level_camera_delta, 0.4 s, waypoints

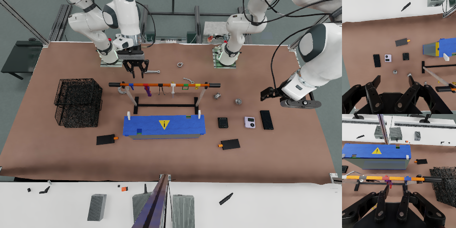R -185 688 456, -1 90 -45, -100 -1 -1, 46. L 493 621 277, 4 100 3, -99 4 10, 87. Camera 1050, 0 95 31, 100 0 0

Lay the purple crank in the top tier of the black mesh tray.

R543541529460501499501
